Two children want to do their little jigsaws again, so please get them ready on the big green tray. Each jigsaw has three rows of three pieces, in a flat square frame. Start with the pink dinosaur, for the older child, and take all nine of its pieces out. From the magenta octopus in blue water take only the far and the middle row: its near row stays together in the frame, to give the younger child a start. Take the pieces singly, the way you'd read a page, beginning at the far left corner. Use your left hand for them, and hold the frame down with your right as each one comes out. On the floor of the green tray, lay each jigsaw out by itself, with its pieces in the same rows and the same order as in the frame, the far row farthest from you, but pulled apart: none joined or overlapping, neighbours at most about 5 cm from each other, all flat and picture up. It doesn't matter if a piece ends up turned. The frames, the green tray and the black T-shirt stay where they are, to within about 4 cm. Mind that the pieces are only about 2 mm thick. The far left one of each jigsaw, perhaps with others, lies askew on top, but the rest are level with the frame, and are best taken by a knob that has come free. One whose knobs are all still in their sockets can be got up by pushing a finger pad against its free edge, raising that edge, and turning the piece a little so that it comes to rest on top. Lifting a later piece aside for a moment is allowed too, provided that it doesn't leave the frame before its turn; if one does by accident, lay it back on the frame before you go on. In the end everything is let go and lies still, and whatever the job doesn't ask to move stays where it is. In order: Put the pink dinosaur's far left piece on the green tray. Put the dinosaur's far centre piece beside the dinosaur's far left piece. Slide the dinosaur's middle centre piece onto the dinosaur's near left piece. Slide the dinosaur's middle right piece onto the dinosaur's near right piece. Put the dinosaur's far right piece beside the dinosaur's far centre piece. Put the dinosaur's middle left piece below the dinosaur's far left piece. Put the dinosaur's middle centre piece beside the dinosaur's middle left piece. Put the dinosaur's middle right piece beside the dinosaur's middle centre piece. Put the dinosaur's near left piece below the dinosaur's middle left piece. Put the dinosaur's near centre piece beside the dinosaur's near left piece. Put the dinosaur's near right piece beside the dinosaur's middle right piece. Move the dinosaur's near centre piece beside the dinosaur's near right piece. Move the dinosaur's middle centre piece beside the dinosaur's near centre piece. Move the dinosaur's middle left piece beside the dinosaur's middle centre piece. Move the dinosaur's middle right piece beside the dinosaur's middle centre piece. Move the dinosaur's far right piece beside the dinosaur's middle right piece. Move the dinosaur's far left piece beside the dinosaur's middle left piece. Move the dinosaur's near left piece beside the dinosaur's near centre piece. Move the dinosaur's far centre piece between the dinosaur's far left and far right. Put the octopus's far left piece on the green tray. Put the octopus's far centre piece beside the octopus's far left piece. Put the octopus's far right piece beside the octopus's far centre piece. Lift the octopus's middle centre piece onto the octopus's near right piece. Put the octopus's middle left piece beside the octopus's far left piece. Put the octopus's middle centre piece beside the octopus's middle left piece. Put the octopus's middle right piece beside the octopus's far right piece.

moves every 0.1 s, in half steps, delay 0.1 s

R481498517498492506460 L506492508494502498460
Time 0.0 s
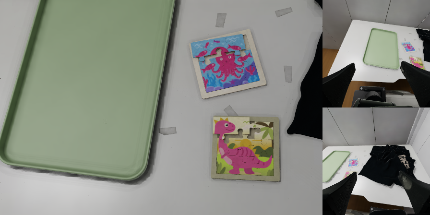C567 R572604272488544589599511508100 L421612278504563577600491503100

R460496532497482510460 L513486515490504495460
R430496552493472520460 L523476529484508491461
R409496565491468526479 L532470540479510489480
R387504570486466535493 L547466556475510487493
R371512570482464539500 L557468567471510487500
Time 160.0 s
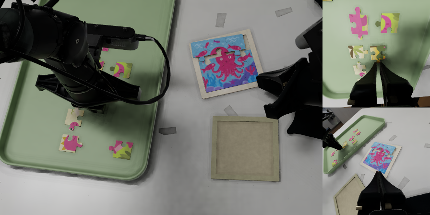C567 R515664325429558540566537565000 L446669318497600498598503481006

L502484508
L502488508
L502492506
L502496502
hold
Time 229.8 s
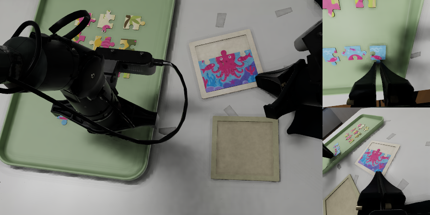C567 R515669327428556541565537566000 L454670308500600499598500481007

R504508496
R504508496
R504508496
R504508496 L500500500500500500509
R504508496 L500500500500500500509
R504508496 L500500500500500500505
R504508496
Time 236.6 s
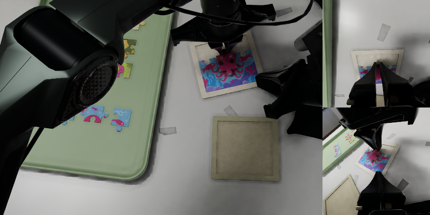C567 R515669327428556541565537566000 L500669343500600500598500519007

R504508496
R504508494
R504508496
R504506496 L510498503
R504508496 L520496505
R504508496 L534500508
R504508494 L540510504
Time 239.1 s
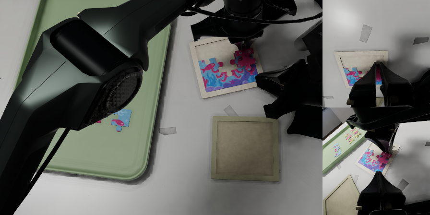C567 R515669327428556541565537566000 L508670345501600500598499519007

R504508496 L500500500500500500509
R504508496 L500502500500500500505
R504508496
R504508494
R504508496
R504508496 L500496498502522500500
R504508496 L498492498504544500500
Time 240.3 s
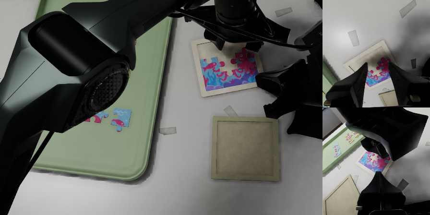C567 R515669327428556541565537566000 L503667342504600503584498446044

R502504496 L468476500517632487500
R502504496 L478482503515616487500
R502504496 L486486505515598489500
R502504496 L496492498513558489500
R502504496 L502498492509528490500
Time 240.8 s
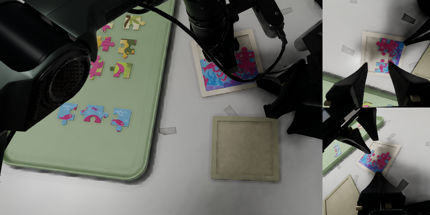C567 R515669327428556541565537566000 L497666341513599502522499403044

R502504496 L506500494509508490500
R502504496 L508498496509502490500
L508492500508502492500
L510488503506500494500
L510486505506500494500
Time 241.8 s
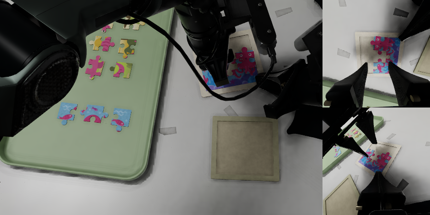C567 R515669327428556541565537566000 L498667339517598506519502402044

L504496502
hold
hold
L504506498502500498472
L506512496500500498472
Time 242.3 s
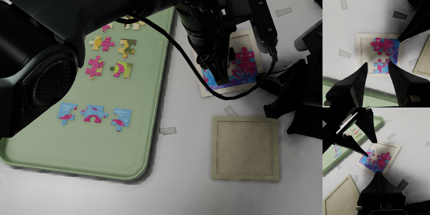C567 R515669327428556541565537566000 L498666340518598506519503402031

L504518492500500500486
L502520490
L498528490
L496532492
L492536490496500504500
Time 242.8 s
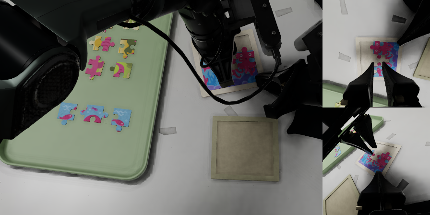C567 R515669327428556541565537566000 L500668339520598508519504402017

L489540489494500506500
L489532489494500506500
L492524490494500504500
L492518492496500504489
L492516494496500502489
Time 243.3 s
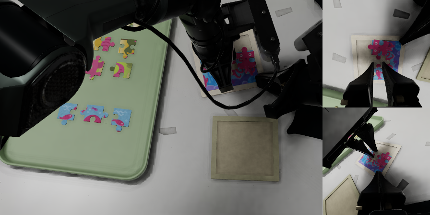C567 R515669327428556541566537566000 L499671339518598507519503402009

L492516494
L492516494
L492516494
L492514494
L496500498
L498488502500500500500
L498478500
L498468502
L500470502
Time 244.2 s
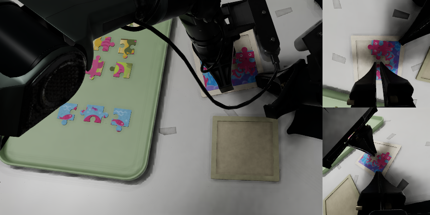C567 R515669328428556541566537566000 L499671338519598506519503402007

L500472504
L500472506
L500472506
L500472506
L500474506
L502478506
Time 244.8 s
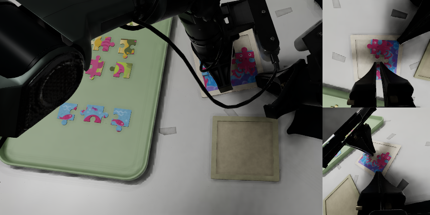C567 R515669328428556541566537566000 L499669338518598505519502402007

L504484508
L504492506
L502496504
hold
hold
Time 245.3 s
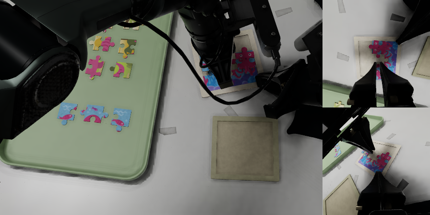C567 R515669328428556541566537566000 L499667339519598507518503402007

L484488495500502500500
L467478486500504500500
L432472465500510502500
L403474451498514502500
L375482434498516502500
L360486429500516498500
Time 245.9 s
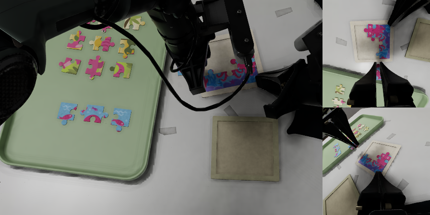C567 R515669328428556541566537566000 L484660331517598505512502401007

L352496425500516498500
L350504425500516498500
L350516423500518498500
L350526423502518498500
L366538431502518500500
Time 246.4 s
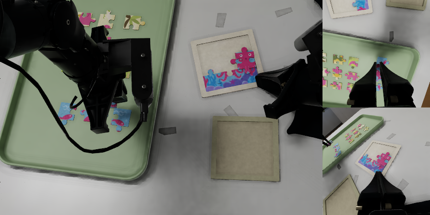C567 R515669328428556541566537566000 L452659316519598502502501400007

L383546438502518500500
L420548456502516500500
L448546471500514500500
L475540483500510500500
L487538485498506500500
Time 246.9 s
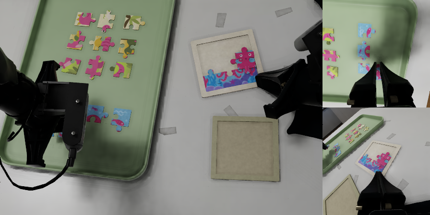C567 R515669328428556541566537566000 L434666310520598503492505400007

L495528482
L499520484
L499516484
L499514484494500500500
L499514482494500500500
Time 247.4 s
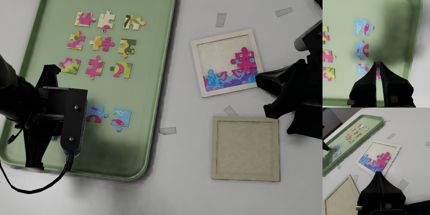C567 R515669328428556541566537566000 L434668310520598503490505401007

L499514484494500500500
L499510486
L500506492
L500502496
hold
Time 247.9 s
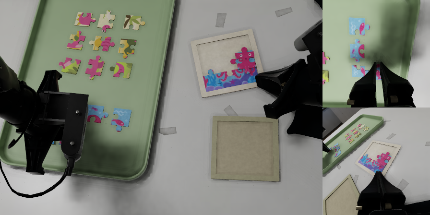C567 R515669328428556541566537566000 L434670308520598501490503401007

hold
hold
L500500500500500500509
L500500500500500500509
L500500500500500500506
hold
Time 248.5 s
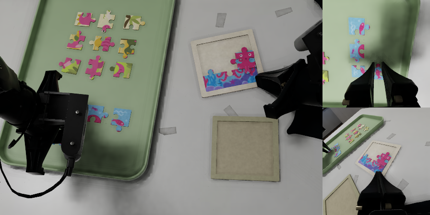C567 R515669328428556541566537566000 L434670308520598501490503401015

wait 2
L508484506500484498500
L516468509500468498500
L548452530502438496529
L578442546504420494529
L612446569504410492515
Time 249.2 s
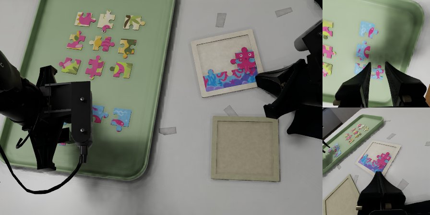C567 R515669328428556541566537566000 L440665310519598507518503402043

L587460556504434494500
L593466563504436494500
L568478547504456498500
L591480558504442496500
L568486545504458498500
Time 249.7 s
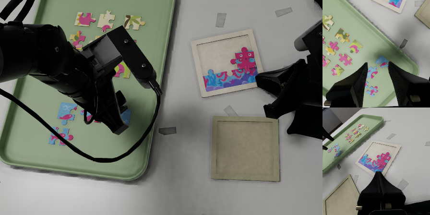C567 R515669328428556541566537566000 L458660320517597516559503419044

L593484557504442496500
L568488545502458498500
L597488559502440498500
L620490570500426500500
L648494583502408500500
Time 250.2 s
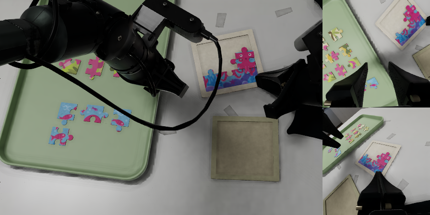C567 R515669328428556541566537566000 L477660331509597522586503449044

L652498585502402502500
L634504569502412504500
L613508554502422504500
L578510534506448502500
L555510519508466498500
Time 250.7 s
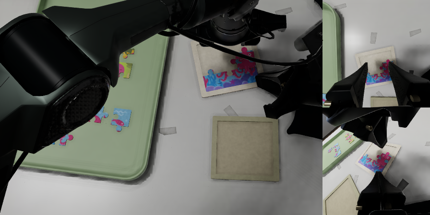C567 R515669328428556541566537566000 L504664344493597523600506504044

L532506508510484494500
L524502505514492491500
L516494505512498493500
L514488505510500494500
L512482507508502496500
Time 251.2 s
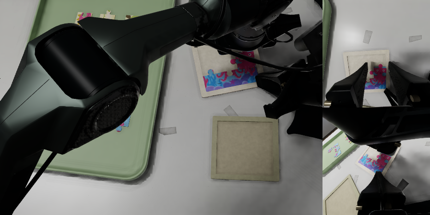C567 R515669328428556541566537566000 L507668344493596526599504512044

L512480507506502496500
L512476507506502496500
L512476507506502496500
L510478505506502496500
L508484506
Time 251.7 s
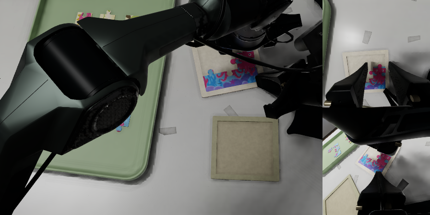C567 R515669328428556541566537566000 L508667345494596528599503512044

L506492504
hold
hold
hold
L500508494500500500472
L499516488500500500472
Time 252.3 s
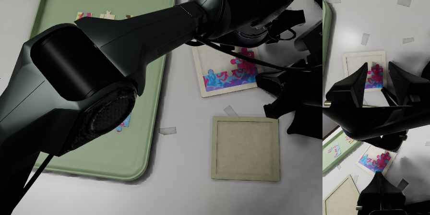C567 R515669328428556541566537566000 L509666345496596529599501511031

L499520486500500502486
L499522486
L500522490
L498528494
L494532494
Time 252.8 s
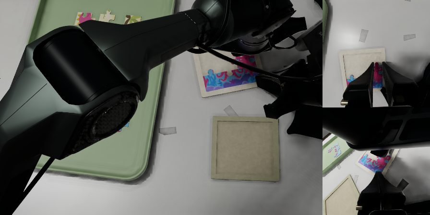C567 R515669328428556541566537566000 L510668343496595530599501511017

L490538493494500504500
L490534491494500504500
L490526493496500504500
L492520494496500504489
L492520494496500504489
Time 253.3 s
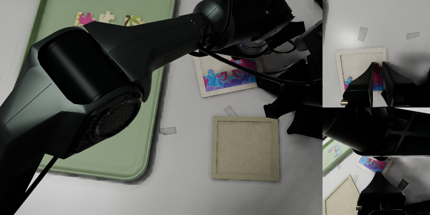C567 R515669328428556541566537566000 L510670343496595530599501511009

L490520493496498504500
L490520493496498504500
L490518495496500504500
L490518495
L494504496
L496490500498500500500
L498478500
L498470502
L498472502
